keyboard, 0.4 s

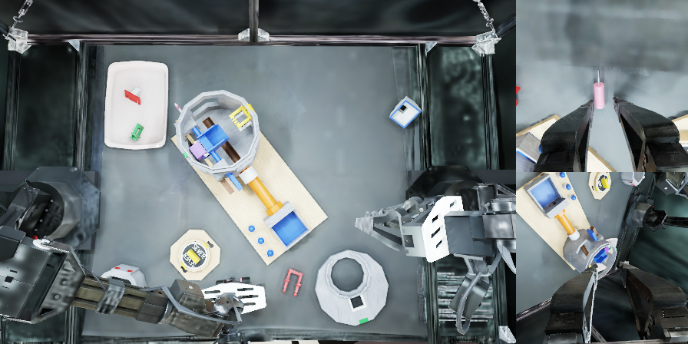R 170 495 -21, -68 73 -4, -70 -67 -23, 24. L -28 831 -179, 16 99 5, -98 17 -11, 21. Camera 846, 2 99 10, 100 -2 0

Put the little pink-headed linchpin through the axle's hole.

R> z2 L> x1
